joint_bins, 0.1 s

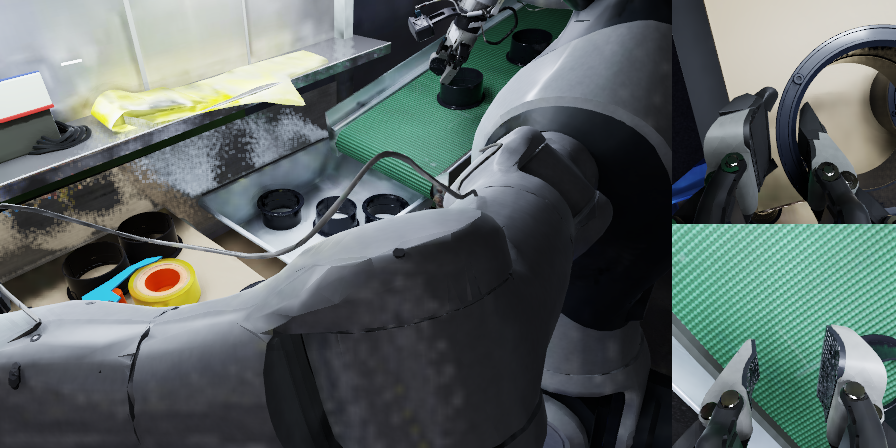R joints 71 -15 -39 -115 15 -10 86, 375 -321 382, 30 13 -95, 72 -68 14, 39. L joints 49 19 -30 -81 -7 -44 -22, 366 607 271, 60 -25 -76, -30 -95 7, 12. Camera -95 656 746, 50 -63 -59, -78 -62 0

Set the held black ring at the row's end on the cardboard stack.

147 130 108 131 126 128 128 84 129 126 133 131 130 130 133 0
